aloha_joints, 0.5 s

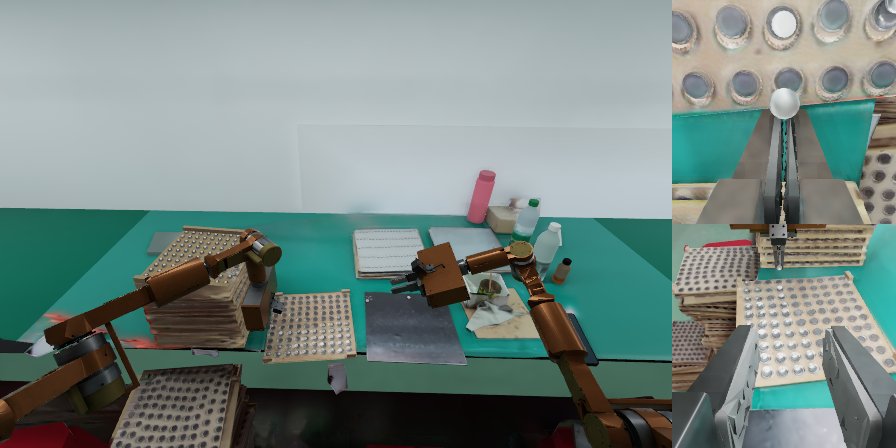R joints 151 -81 -74 -52 68 93 -78, 732 -144 200, 6 90 -42, 100 -7 0, 21. L joints 14 88 -40 -45 -52 88 46, 742 190 48, 1 -1 -100, -100 4 -1, 0. Base. Camera 158 0 742, 84 0 -54, 1 -100 0
[0.236, 1.532, -0.693, -0.779, -0.915, 1.530, 0.811, 0.00, 2.627, -1.420, -1.290, -0.915, 1.194, 1.621, -1.363, 0.25, 0.000, 0.000, 0.000]

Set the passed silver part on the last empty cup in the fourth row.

[0.240, 1.548, -0.695, -0.743, -0.907, 1.525, 0.824, 0.00, 2.621, -1.410, -1.285, -0.920, 1.200, 1.630, -1.366, 0.24, 0.000, 0.000, 0.000]
